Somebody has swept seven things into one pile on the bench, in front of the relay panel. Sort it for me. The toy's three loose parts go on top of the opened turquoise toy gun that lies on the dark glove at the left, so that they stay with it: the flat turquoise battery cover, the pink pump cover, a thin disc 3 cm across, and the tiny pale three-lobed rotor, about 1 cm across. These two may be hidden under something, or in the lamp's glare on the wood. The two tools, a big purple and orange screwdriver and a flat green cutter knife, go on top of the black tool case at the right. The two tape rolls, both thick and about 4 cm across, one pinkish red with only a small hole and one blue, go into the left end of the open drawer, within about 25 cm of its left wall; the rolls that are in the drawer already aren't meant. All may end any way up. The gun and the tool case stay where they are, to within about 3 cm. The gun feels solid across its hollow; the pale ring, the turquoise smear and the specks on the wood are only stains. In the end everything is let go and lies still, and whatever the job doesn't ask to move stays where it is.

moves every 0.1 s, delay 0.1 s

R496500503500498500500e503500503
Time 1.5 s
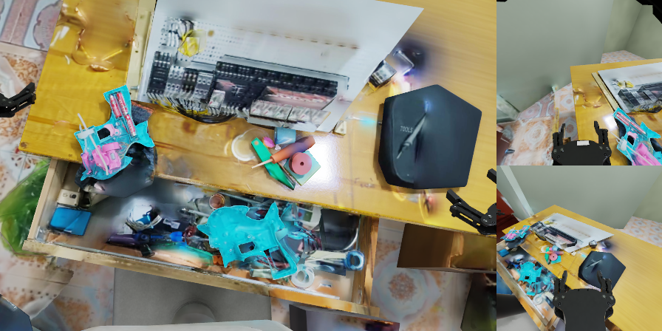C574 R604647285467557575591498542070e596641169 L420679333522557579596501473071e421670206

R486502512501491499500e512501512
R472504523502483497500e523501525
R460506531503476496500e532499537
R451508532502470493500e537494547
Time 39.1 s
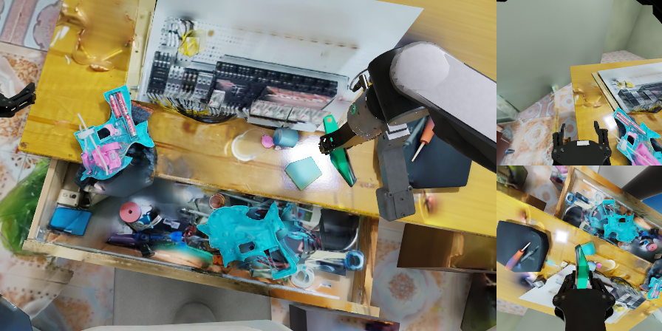C574 R562671306502600505402503482029e617589251 L420679333522557579596501473071e421670206

R628529539506567505500e527529453
R650537514505569503500e524530448
R641538488503560500500e517526453
R596529478501539499500e509517468
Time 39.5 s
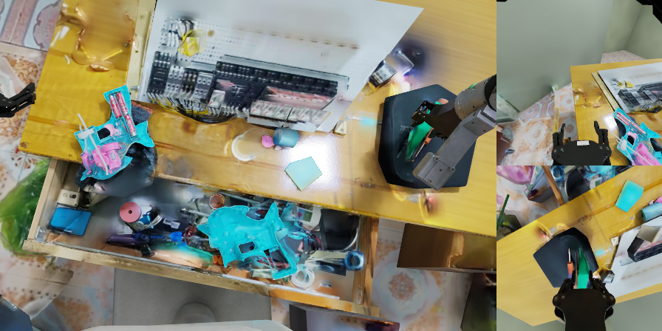C574 R613682317505599512424496565029e626598235 L420679333522557579596501473071e421670206

R539514486500515500500e503506486
R508504496500503500500
R501499502
R500499501
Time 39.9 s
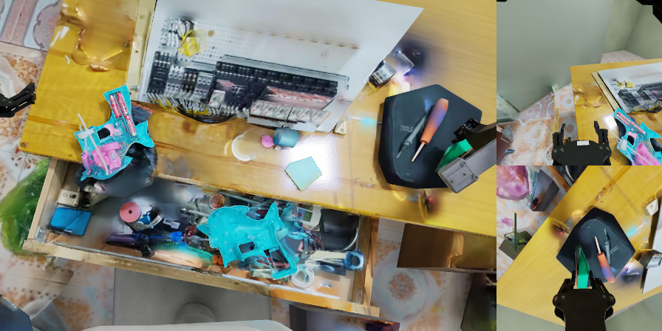C574 R630687311508599511442496581029e627602227 L420679333522557579596501473071e421670206

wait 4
R500506500
R500512500
R500512498
R502511498
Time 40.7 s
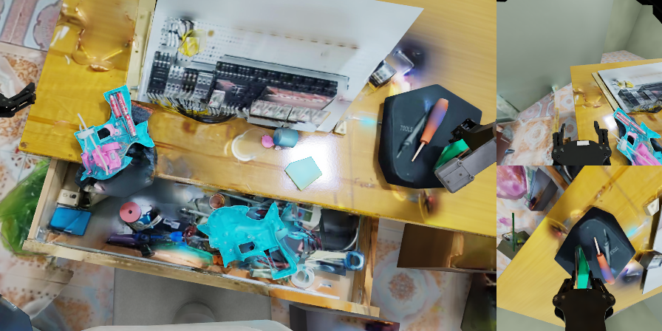C574 R630689312508599512442495581029e627602228 L420679333522557579596501473071e421670206

R501511500
R501512499
R501510499
R502508499
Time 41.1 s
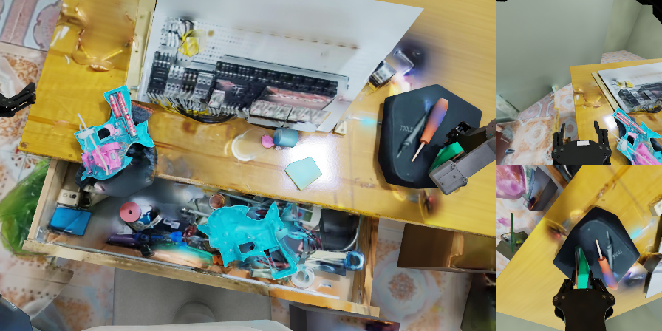C574 R630693312508599512442495581029e627602229 L420679333522557579596501473071e421670206

R502504499
R501502499
R501501499500500500514
R501501499500500500513
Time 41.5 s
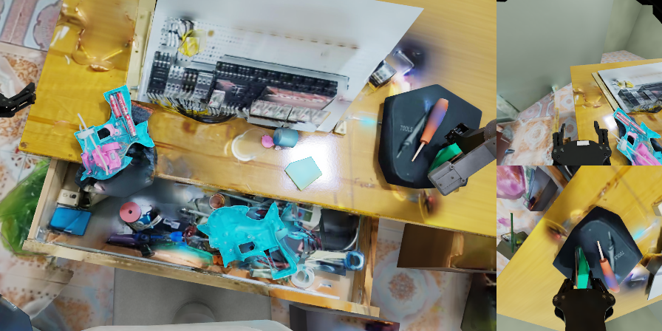C574 R630695312508599511442496581031e627601230 L420679333522557579596501473071e421670206

R500501499500500500509
hold
hold
hold
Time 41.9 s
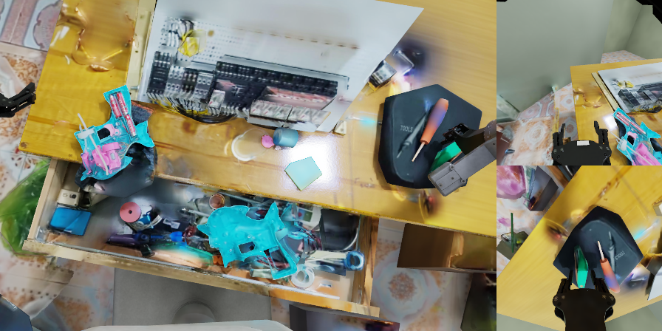C574 R630695311509599511442496581042e627602229 L420679333522557579596501473071e421670206

hold
R500495500
R500489500
R500486502
R499485503
R499485502500500500526
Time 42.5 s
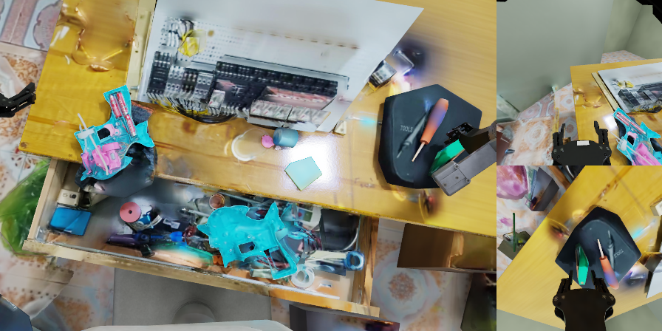C574 R630691311509599511442496581042e627602228 L420679333522557579596501473071e421670206

R499485502500500500526
R499490502501500500515
R499496502
hold
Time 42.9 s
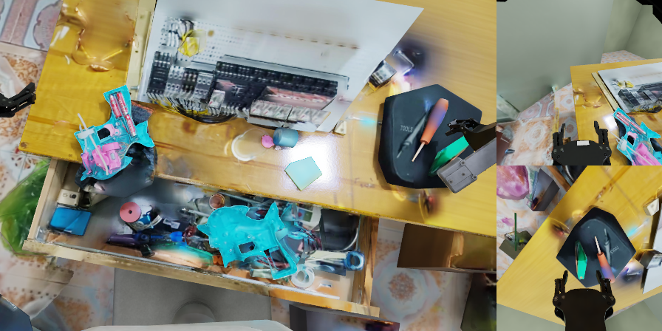C574 R630687311509599511442496581067e627602228 L420679333522557579596501473071e421670206

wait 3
R497498502e500499502
R487497505e499498505
R472497509501501500500e498497510
R457497511e496497515
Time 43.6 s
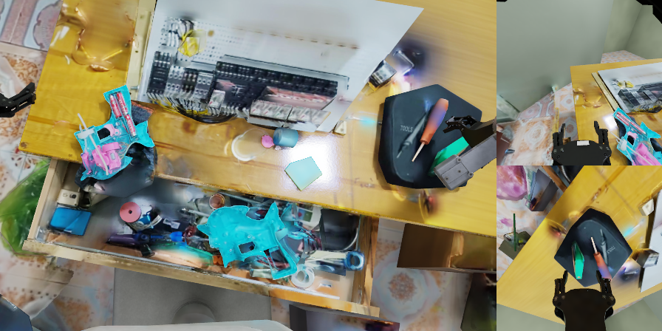C574 R627686313509599512443495582067e627601229 L420679333522557579596501473071e421670206

R445499508500500500500e495497519
R434501504499501501500e494498522
R426503495e492500524
R422504487497500502500e491502525
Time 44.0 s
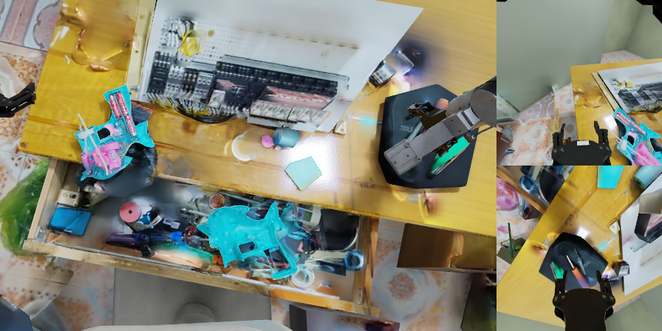C574 R604685317509599513446494584067e625600236 L420679333522557579596501473071e421670206

R421505477495500504500e490505525
R424506470495500504500e490507524
R430506464494500504500e490509522
R439504461493499504500e490509519
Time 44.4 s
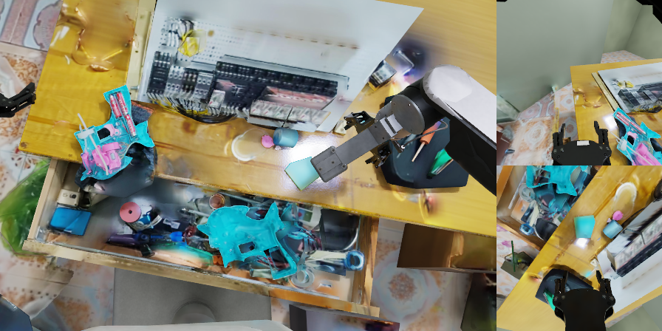C574 R573686310505600508449496586067e622602246 L420679333522557579596501473071e421670206

R452502464494499503500e491509516
R465501471495499502500e493508511
R478501481497499502500e496505507
R491502491e498502503
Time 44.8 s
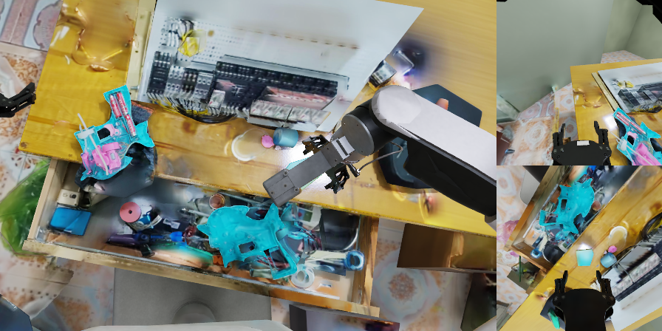C574 R555686298501600501450499586067e619605251 L420679333522557579596501473071e421670206

R498501497
R499501498
R499501498
R499501498
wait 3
R500506502
R500511504
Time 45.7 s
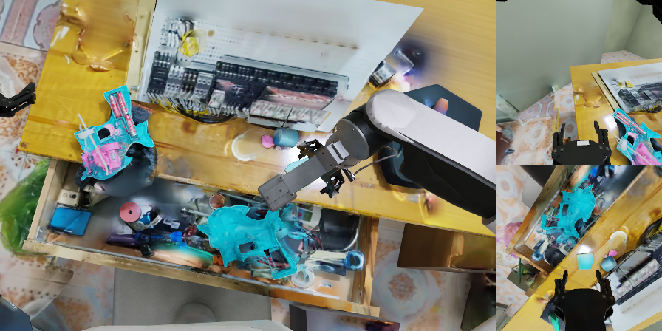C574 R553687297500600501449499586067e619605252 L420679333522557579596501473071e421670206

R502510504
R502510504e496492507
R501512506e495490508
R503507507
